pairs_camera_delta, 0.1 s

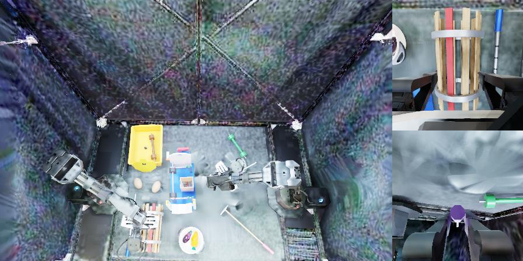R 207 223 1177, 65 -2 76, -47 -79 38, 16. L -221 421 1006, 2 58 81, -100 -2 4, 61. Camera 1236, -1 -45 -89

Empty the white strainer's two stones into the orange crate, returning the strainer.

R: position x=+14 y=+8 z=+22 rotation rx=+1.3 ry=+3.5 rz=-2.7 grip=-16 | L: position x=+0 y=+0 z=+0 rotation rx=+0.0 ry=+0.0 rz=-0.1 grip=+1
